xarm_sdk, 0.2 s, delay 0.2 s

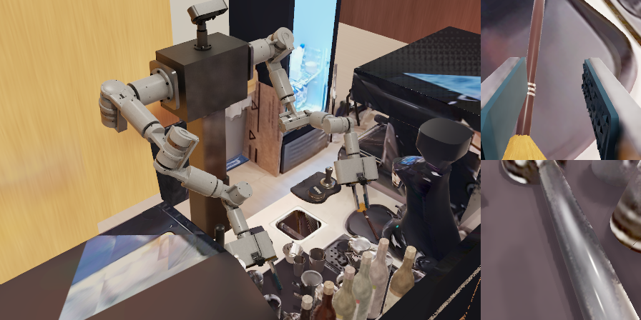R 673 -308 50, 80 -22 -57, -21 -97 8, 94. L 637 239 76, 58 -33 -74, -49 -87 0, 30. Base. Camera 1408 -1080 1282, -61 55 -56, 67 74 0
right.set_servo_cartesian([673.0, -308.3, 50.4, 171.6, -55.1, -5.2])
right.set_gripper_position(850)
left.set_servo_cartesian([636.6, 239.2, 76.0, 179.7, -42.1, -29.4])
left.set_gripper_position(272)
base.move(0.0, 0.0, 0.0)

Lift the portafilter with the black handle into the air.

right.set_servo_cartesian([677.2, -310.0, 31.0, 171.6, -55.1, -5.2])
right.set_gripper_position(832)
left.set_servo_cartesian([636.7, 239.1, 76.1, 179.6, -42.2, -29.4])
left.set_gripper_position(274)
base.move(-0.1, 0.0, 0.0)
